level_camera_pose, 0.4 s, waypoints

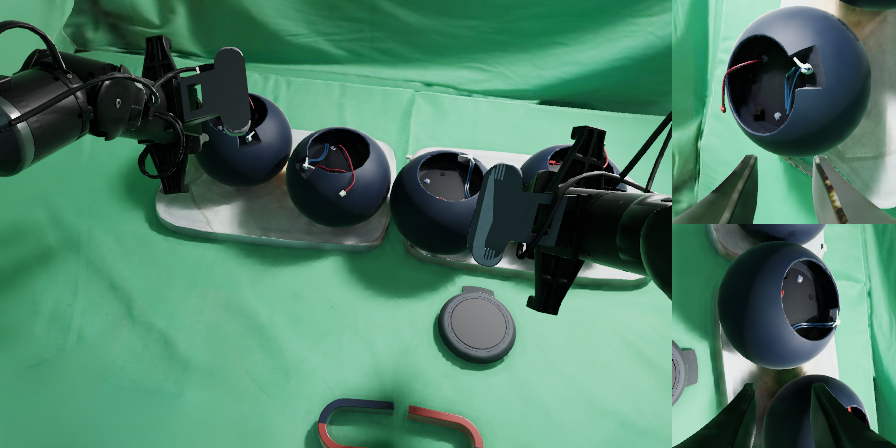R 183 429 339, -20 71 67, 23 -64 74, 27. L -162 444 483, 16 74 65, 10 64 -76, 27. Camera 615, 0 80 60, 100 0 0
R546607335480571567523436574027 L459611371516574565510564424027

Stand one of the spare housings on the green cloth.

R533616366483583554475444579026 L468616393514583554477556421026
